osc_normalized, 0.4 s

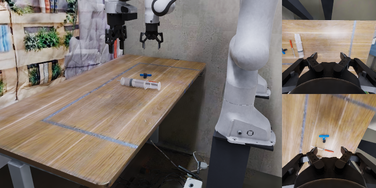R 560 -242 196, 0 0 -100, -96 -29 0, 84. L 523 262 289, 1 0 -100, 1 100 0, 85. Camera -5 1186 522, 38 -84 -39, -91 -41 0

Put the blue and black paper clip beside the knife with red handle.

done
